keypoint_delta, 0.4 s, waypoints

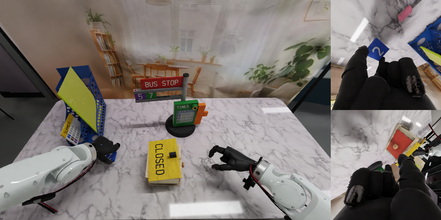R 194 579 250, -97 24 -3, -1 -17 -98, 38, tips 12 -113 201, 16 -163 199, -3 -121 122, 12 -123 89, 27 -118 103. L -264 648 309, 20 98 -6, 2 6 100, 47, tips -23 105 221, -25 162 203, -22 118 121, -8 119 114, 8 117 107. Camera 704, 0 73 68, 100 0 0

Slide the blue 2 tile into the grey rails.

R500500500500501505500499496t500500500i500500500 L478494511544482466553487560t500500500i499501500m500500500
